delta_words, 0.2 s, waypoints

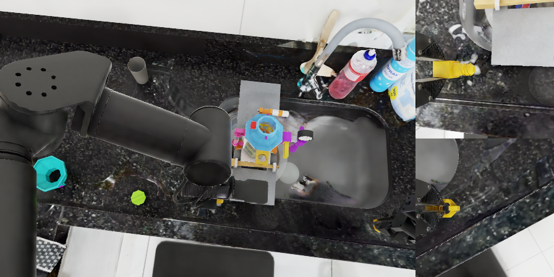R 439 809 36, 0 100 -1, -59 0 -81, 6. L -16 821 100, -7 100 0, -9 0 -100, 25. Camera 884, 0 95 31, 100 0 0

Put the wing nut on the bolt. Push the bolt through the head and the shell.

R left 46 up 25 away 28 tipaway 1 close 6 L right 19 up 6 away 13 tipnear 1 tipright 12 close 15
